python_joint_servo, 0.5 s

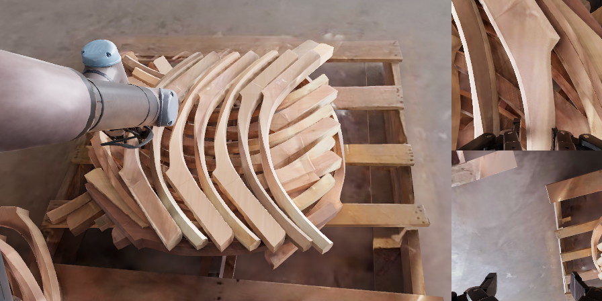R joints 45 -127 110 -94 -71 -42, 372 -362 642, 47 0 -88, -2 100 -2, 87. L joints 103 -61 109 -137 -90 -10, 522 563 205, 0 0 -100, -40 92 0, 35. Camera 6 13 1077, 53 28 -80, 39 -92 -7
right.servo_j([0.794, -2.210, 1.920, -1.637, -1.241, -0.733])
right.gripper.move(0.087)
left.servo_j([1.795, -1.066, 1.899, -2.389, -1.570, -0.167])
left.gripper.move(0.035)

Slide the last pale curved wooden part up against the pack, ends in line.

left.servo_j([1.795, -1.083, 1.896, -2.375, -1.571, -0.167])
left.gripper.move(0.050)
